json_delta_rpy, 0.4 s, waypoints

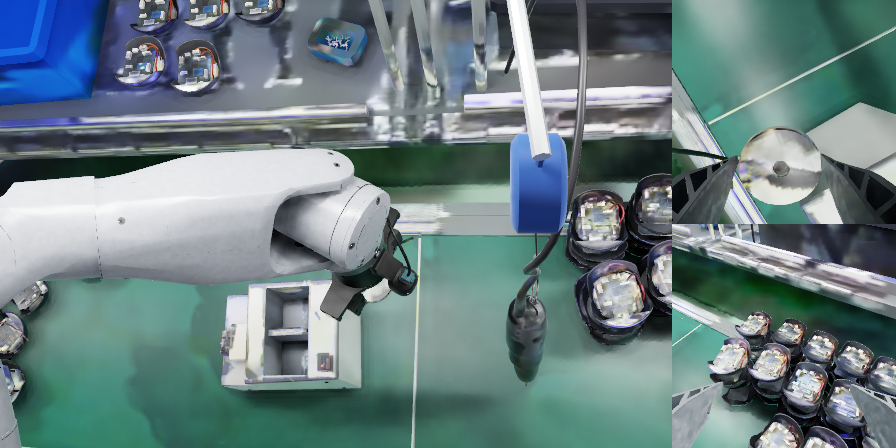R 256 -506 301, 73 39 -56, 48 -88 2, 82. L 344 -47 182, -1 -1 -100, -89 45 1, 55. Camera 159 -199 966, 30 24 -92, 7 -97 -23

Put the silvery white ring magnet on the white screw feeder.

{"left": {"position": {"x": -17.4, "y": 164.5, "z": 3.0}, "rotation": {"roll": 0.2, "pitch": -0.4, "yaw": -4.6}, "grip": 0.51}}
